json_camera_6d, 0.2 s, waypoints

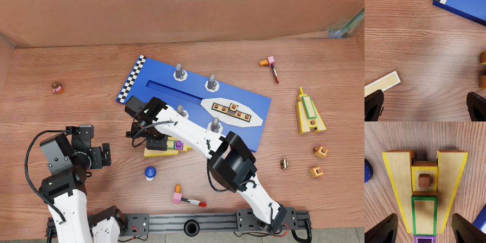R -81 69 861, -1 37 93, 8 -92 37, 57. L -283 86 762, -3 -24 97, 100 -5 2, 89. Camera 909, 0 -36 -93
{"right": {"position": [-0.081, 0.069, 0.861], "rotation": [-0.997, -0.075, 0.014, 0.075, -0.924, 0.374], "gripper": 0.057}, "left": {"position": [-0.283, 0.086, 0.762], "rotation": [-0.040, -0.970, -0.240, 0.999, -0.047, 0.021], "gripper": 0.089}}

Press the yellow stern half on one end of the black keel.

{"right": {"position": [-0.080, 0.077, 0.878], "rotation": [-0.997, -0.082, 0.012, 0.081, -0.923, 0.377], "gripper": 0.058}, "left": {"position": [-0.283, 0.086, 0.762], "rotation": [-0.033, -0.969, -0.244, 0.999, -0.038, 0.017], "gripper": 0.089}}
